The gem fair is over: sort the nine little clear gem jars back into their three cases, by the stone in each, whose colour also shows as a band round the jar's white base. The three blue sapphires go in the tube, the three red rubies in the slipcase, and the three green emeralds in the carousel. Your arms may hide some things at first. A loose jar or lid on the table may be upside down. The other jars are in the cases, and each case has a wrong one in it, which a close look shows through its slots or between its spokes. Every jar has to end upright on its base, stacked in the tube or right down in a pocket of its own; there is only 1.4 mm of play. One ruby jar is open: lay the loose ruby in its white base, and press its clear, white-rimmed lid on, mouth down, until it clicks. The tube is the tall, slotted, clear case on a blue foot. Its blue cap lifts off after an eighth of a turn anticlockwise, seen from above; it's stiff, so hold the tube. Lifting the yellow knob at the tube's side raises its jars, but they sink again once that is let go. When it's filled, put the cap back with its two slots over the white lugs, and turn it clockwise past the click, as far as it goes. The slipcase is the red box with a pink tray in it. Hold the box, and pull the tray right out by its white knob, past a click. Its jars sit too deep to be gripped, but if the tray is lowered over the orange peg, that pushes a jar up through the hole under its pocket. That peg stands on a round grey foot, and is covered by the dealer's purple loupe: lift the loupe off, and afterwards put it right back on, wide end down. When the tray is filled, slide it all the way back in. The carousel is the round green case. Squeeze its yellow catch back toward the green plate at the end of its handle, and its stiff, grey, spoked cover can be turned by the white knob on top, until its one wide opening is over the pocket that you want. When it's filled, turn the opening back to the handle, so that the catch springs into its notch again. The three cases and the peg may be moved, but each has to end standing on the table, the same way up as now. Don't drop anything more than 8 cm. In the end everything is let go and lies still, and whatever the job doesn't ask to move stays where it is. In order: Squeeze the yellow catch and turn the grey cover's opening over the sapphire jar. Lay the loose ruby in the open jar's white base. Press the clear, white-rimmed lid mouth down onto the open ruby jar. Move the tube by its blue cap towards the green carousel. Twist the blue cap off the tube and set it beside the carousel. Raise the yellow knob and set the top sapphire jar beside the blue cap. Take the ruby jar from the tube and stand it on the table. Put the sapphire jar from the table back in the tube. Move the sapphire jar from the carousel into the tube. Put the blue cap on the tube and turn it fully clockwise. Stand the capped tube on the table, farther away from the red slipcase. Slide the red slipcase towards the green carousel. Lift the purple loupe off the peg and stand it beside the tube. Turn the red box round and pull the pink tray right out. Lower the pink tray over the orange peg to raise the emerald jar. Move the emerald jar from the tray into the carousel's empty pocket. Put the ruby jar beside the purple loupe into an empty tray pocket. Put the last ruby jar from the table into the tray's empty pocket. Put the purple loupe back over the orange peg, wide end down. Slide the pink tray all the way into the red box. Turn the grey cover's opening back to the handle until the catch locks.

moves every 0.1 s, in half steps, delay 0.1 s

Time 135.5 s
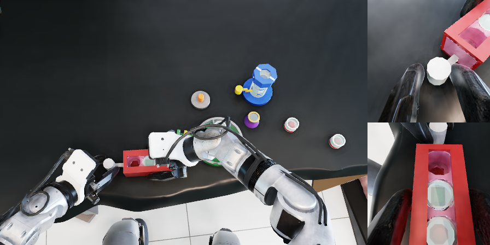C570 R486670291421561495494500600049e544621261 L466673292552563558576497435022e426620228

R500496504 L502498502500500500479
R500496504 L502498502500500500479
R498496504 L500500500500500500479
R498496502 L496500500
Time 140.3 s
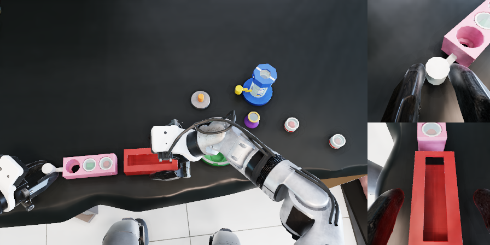C570 R490663293421562500500499600068e552618259 L434669290552564557575498434022e423614230

R594460493498566504500 L499420593
R588458492501566506500 L531442591
R592456495502568504500 L575476588498496496490
R595456499502568504500 L599496587496494498490
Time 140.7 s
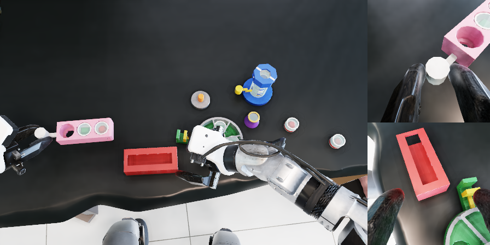C570 R509658291429562533542500591068e567615250 L437656308552562559576498435022e422611239

R554468550505560505476 L617506585496496500490
R516478601509550507476 L617510585495496505490
R503494625507546507487 L614512583495496507490
R519502625506550503500 L614512583497496506490
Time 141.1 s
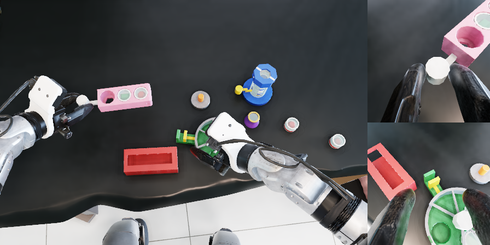C570 R513654301438558554565500576046e569614247 L457656323552561560577496437022e428615250

R521506624506550503500 L614524565497496506490
R521508626506550503500 L619530551499496506490
R524506586504534500500 L629538531499498508490
R527502543504518498500 L634538525503498508490
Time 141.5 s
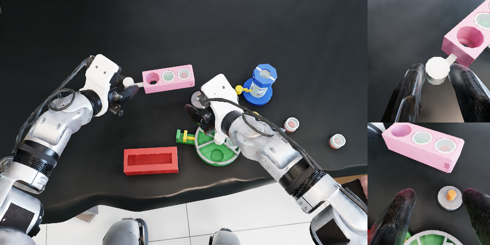C570 R512655323454554570584502554045e558619255 L482662334550563559580494440022e443620263

R522498514504506496500 L586522514503500508490
R509494507 L536502512507502507490
R507494505 L508486513509502505490
R507494505 L515480510508506501490
